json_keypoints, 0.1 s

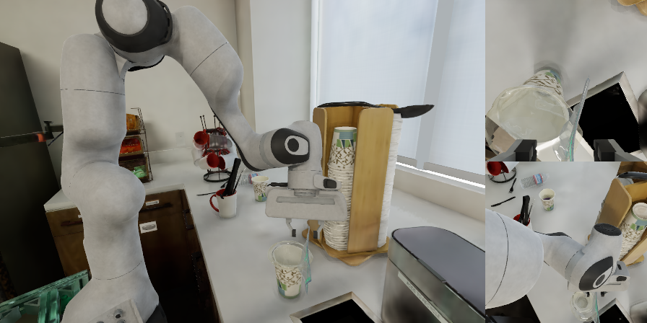R 402 -217 168, -31 -27 -91, 66 -75 0, 44. Camera -19 -571 519, 54 79 -27, 81 -58 -6
{"arm": {"points": [439.4, -183.8, 276.9, 381.5, -192.7, 167.5, 423.2, -240.5, 167.7]}}

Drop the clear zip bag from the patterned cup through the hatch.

{"arm": {"points": [437.7, -185.2, 269.8, 379.1, -193.2, 160.3, 422.7, -242.8, 160.6]}}
